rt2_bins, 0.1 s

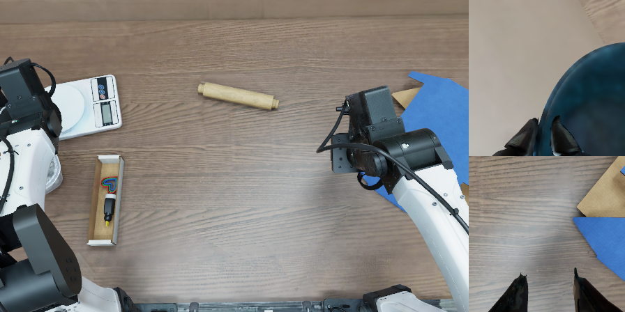R 300 -195 193, 40 0 -92, 0 -100 0, 29. L 354 522 226, 7 94 -33, -53 -24 -81, 8. Camera 26 22 900, 36 0 -93, -2 -100 -1

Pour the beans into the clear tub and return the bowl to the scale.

0 128 128 128 128 128 128 172 124 136 128 115 121 128 255
